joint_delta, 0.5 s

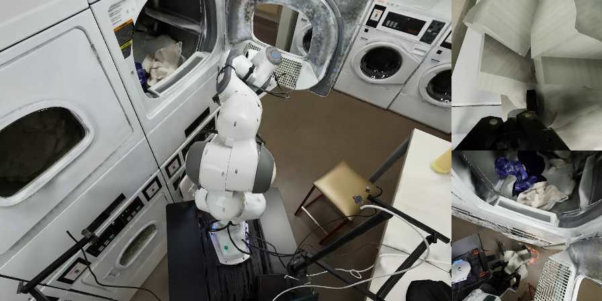R joints -21 -24 -2 -134 35 132 -75, 516 -128 1508, 54 23 -81, -50 86 -9, 50. Camera -351 84 2283, 56 -11 -82, -19 -98 0

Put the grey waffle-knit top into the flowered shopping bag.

R493568497454463572444461
